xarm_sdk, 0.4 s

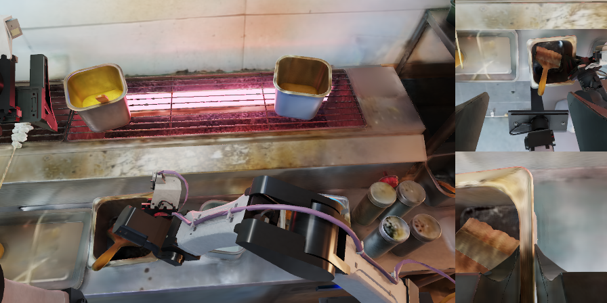R 239 185 100, 69 28 -66, 8 -95 -31, 12. L 276 331 454, 46 -2 -89, 1 -100 2, 87. Camera -63 19 850, 56 -3 -83, -5 -100 0
right.set_servo_cartesian([238.8, 185.4, 99.9, -154.6, -42.7, -12.9])
right.set_gripper_position(113)
left.set_servo_cartesian([276.0, 331.4, 453.6, 178.4, -27.4, 1.2])
left.set_gripper_position(850)

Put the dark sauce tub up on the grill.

right.set_servo_cartesian([237.0, 169.1, 135.4, -157.3, -42.4, -11.2])
right.set_gripper_position(0)
left.set_servo_cartesian([276.1, 331.4, 453.6, 178.4, -27.4, 1.2])
